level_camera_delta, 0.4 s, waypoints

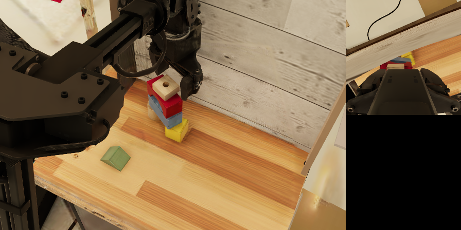R 3 512 411, 1 100 -1, 65 -2 -76, 51. Camera 636, 0 83 56, 100 0 0

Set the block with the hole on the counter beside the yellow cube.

R490501505501498501500
